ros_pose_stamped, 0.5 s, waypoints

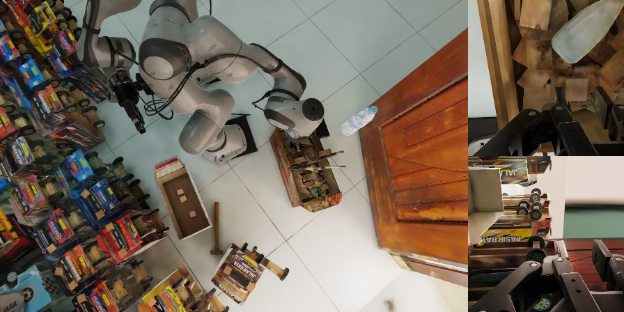R 233 144 318, -14 99 5, 1 -5 100, 29. L -301 315 160, 0 0 -100, 5 100 0, 30. Camera 13 528 1229, -7 -20 -98, -95 30 1
right_pose: {position: {x: 0.2325, y: 0.1442, z: 0.3181}, orientation: {x: 0.048, y: -0.688, z: -0.722, w: 0.055}}
right_gripper: {position: 0.0285}
left_pose: {position: {x: -0.3005, y: 0.3154, z: 0.1599}, orientation: {x: -0.024, y: -1.000, z: -0.002, w: 0.001}}
left_gripper: {position: 0.0303}

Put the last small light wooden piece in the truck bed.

right_pose: {position: {x: 0.2324, y: 0.1442, z: 0.3182}, orientation: {x: 0.047, y: -0.689, z: -0.721, w: 0.055}}
right_gripper: {position: 0.0290}
left_pose: {position: {x: -0.3019, y: 0.3154, z: 0.1433}, orientation: {x: -0.024, y: -1.000, z: 0.000, w: 0.001}}
left_gripper: {position: 0.0001}
